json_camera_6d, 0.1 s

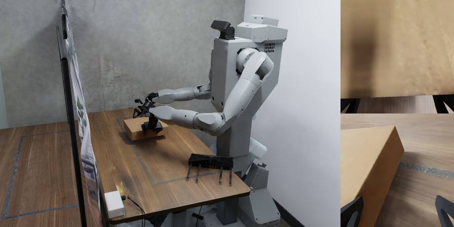R -244 29 2285, -53 72 -46, -67 -2 74, 88. L -130 132 2070, -15 65 74, 94 -15 32, 87. Camera 908, 0 -94 -34
{"right": {"position": [-0.244, 0.029, 2.285], "rotation": [-0.525, -0.695, -0.491, -0.670, -0.019, 0.742], "gripper": 0.088}, "left": {"position": [-0.130, 0.132, 2.070], "rotation": [-0.318, -0.745, 0.586, 0.936, -0.148, 0.321], "gripper": 0.087}}

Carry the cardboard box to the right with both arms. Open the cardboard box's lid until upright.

{"right": {"position": [-0.235, 0.016, 2.330], "rotation": [-0.538, -0.691, -0.483, -0.667, -0.001, 0.745], "gripper": 0.089}, "left": {"position": [-0.138, 0.103, 2.129], "rotation": [-0.277, -0.766, 0.580, 0.948, -0.119, 0.295], "gripper": 0.088}}
